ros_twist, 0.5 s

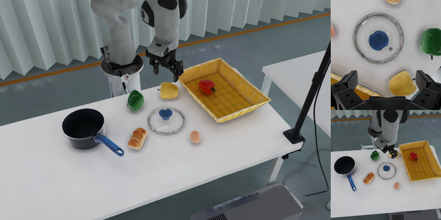R 500 32 227, -2 -1 -100, -84 -55 2, 85. Camera 1455 -422 1050, -65 31 -69, 43 90 0

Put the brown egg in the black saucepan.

twist: {linear: {x: 0.242, y: 0.055, z: -0.132}, angular: {x: 0.02, y: -0.02, z: 0.84}}
gripper: {position: 0.085}
